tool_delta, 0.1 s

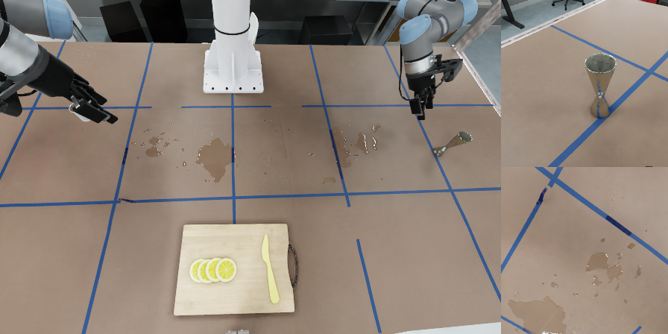R -344 443 354, 26 95 15, -59 3 81, 73. L 683 592 508, 54 70 -46, -68 4 -73, 69. Camera 704, 4 91 42, 100 -5 0

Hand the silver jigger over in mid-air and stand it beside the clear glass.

R450469511500496512499 L491498523505509490499
